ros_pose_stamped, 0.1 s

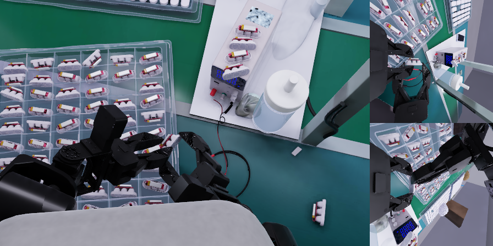R 347 36 99, 62 60 -50, 78 -50 37, 61. L 343 53 106, 48 -57 -66, -59 -77 23, 25. Camera 150 -26 891, 31 5 -95, 16 -99 0
right_pose: {position: {x: 0.3471, y: 0.0357, z: 0.0991}, orientation: {x: -0.711, y: -0.493, z: -0.494, w: 0.080}}
right_gripper: {position: 0.0611}
left_pose: {position: {x: 0.3434, y: 0.0525, z: 0.1061}, orientation: {x: 0.877, y: -0.249, z: 0.341, w: 0.229}}
left_gripper: {position: 0.0251}

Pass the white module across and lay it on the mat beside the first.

right_pose: {position: {x: 0.3474, y: 0.0357, z: 0.0993}, orientation: {x: -0.711, y: -0.493, z: -0.495, w: 0.080}}
right_gripper: {position: 0.0197}
left_pose: {position: {x: 0.3436, y: 0.0525, z: 0.1063}, orientation: {x: 0.877, y: -0.249, z: 0.341, w: 0.229}}
left_gripper: {position: 0.0000}
